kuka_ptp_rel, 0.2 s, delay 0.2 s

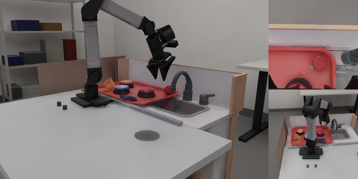R joints -28 87 61 -39 -16 -30, 296 -127 157, 49 5 -87, 10 -99 0, 51. Camera -471 -969 383, 57 78 -24, 81 -59 0

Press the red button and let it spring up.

PTP_REL {A1 2.27, A2 1.13, A3 -2.95, A4 1.24, A5 2.19, A6 1.62}
GRIP(32.5)
